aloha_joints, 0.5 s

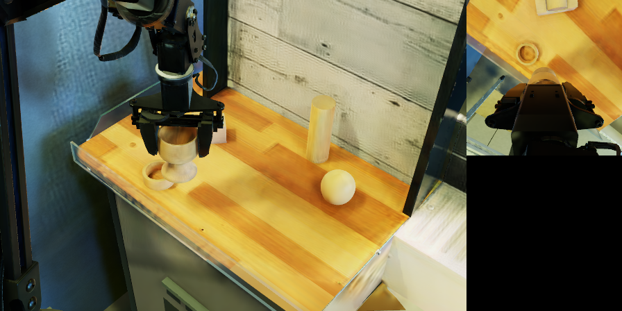R joints 29 16 21 3 52 -15, 274 152 93, -2 0 -100, 66 -75 -2, 48. Camera -54 -248 547, 53 51 -68, 69 -72 0
[0.500, 0.285, 0.372, 0.048, 0.903, -0.254, 0.86]

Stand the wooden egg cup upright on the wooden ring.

[0.620, 0.387, 0.268, 0.035, 0.895, -0.245, 0.07]
